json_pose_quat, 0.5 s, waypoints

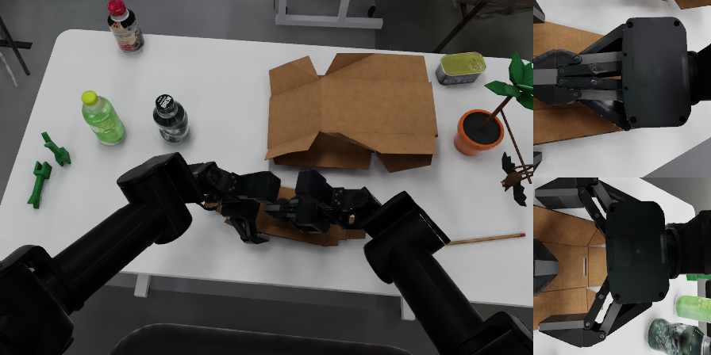R 437 32 23, 6 82 -56, 100 -7 0, 0. L 431 28 13, 2 -67 -74, -99 6 -8, 107. Camera 140 4 896, 39 6 -92, 15 -99 0
{"right": {"position": [0.437, 0.032, 0.023], "rotation": [0.319, -0.647, -0.603, -0.341], "gripper": 0.000}, "left": {"position": [0.431, 0.028, 0.013], "rotation": [0.234, 0.627, -0.691, 0.273], "gripper": 0.107}}

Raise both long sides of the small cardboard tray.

{"right": {"position": [0.436, 0.038, 0.015], "rotation": [0.321, -0.645, -0.604, -0.341]}, "left": {"position": [0.431, 0.027, 0.014], "rotation": [0.235, 0.626, -0.692, 0.273], "gripper": 0.106}}
